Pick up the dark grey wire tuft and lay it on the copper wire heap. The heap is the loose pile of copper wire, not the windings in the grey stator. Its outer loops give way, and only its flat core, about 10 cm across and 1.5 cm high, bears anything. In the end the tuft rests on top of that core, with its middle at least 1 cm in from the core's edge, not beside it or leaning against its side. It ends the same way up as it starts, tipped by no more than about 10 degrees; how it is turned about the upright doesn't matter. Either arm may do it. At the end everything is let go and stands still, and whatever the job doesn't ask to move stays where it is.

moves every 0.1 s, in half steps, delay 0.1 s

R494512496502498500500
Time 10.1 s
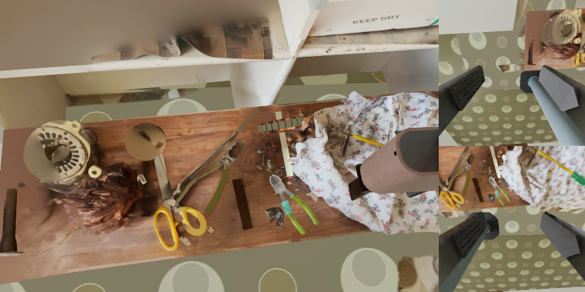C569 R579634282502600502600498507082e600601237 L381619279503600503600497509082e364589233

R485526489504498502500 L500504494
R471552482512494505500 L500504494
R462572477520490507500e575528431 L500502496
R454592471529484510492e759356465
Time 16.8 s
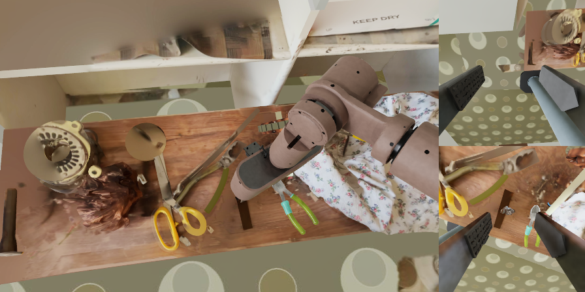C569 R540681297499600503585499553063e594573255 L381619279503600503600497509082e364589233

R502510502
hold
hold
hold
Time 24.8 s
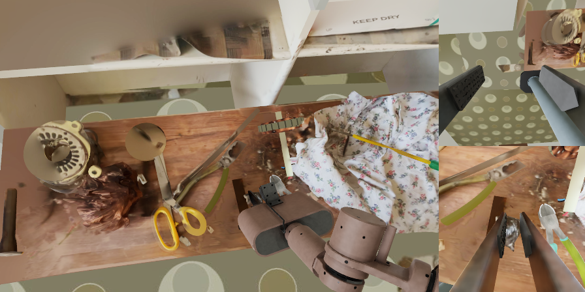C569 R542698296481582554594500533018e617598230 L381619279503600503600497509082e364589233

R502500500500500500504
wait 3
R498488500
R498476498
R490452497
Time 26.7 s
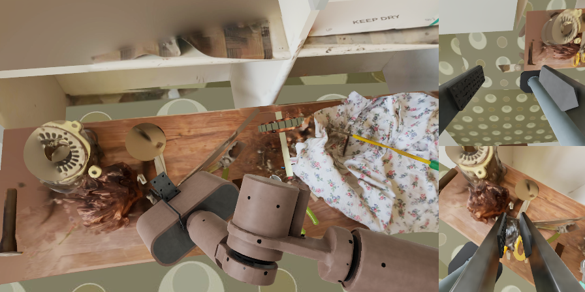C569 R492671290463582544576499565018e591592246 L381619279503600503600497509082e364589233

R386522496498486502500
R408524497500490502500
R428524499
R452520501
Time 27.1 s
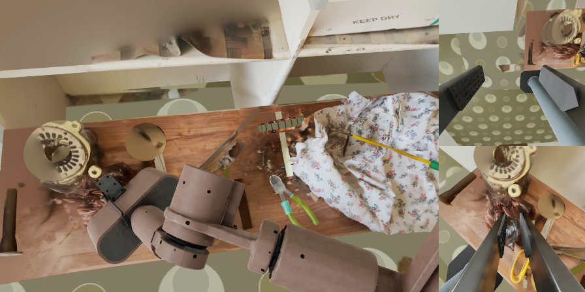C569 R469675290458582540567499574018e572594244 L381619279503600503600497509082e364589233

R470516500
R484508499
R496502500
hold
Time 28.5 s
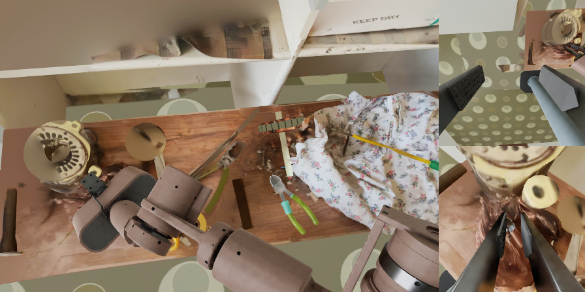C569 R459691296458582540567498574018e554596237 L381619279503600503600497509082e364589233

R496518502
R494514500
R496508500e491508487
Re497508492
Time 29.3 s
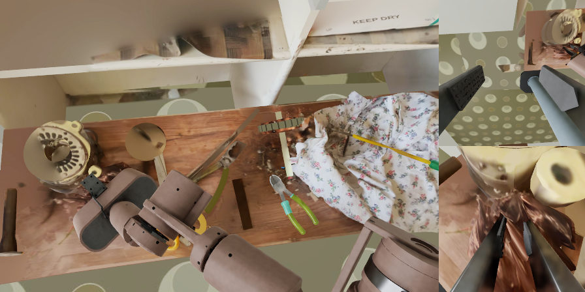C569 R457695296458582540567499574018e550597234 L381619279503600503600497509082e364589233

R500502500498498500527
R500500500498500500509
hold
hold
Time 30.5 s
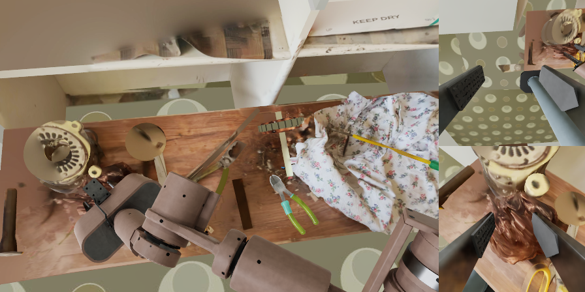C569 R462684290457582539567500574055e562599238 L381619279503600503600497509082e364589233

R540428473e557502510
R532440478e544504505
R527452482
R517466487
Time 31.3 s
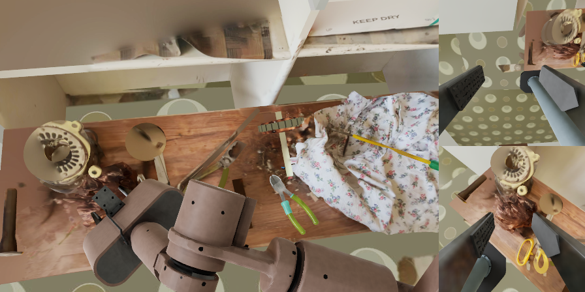C569 R471666282457582539567500575055e576597242 L381619279503600503600497509082e364589233

hold
hold
hold
hold
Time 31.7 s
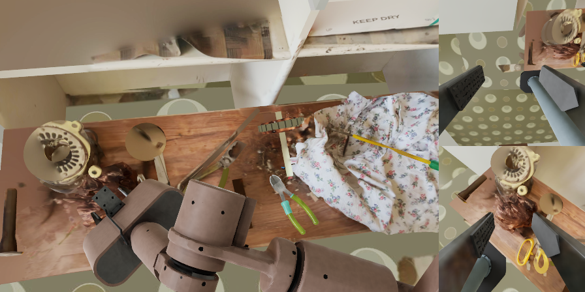C569 R471666282457582539567500575055e576597242 L381619279503600503600497509082e364589233

hold
hold
hold
hold
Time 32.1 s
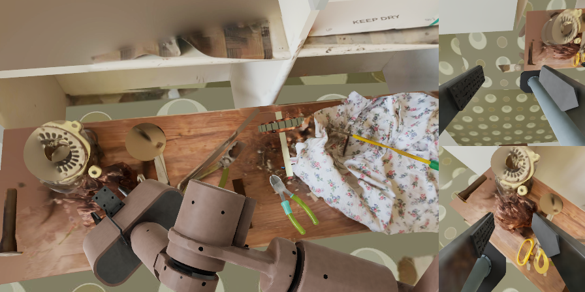C569 R471666282457582538567500575055e576597242 L381619279503600503600497509082e364589233

hold
hold
hold
hold
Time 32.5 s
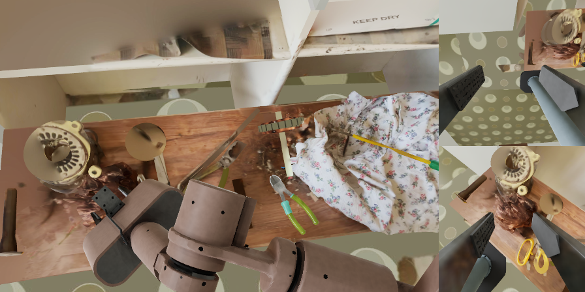C569 R471666282457582538567500575055e576597242 L381619279503600503600497509082e364589233

done
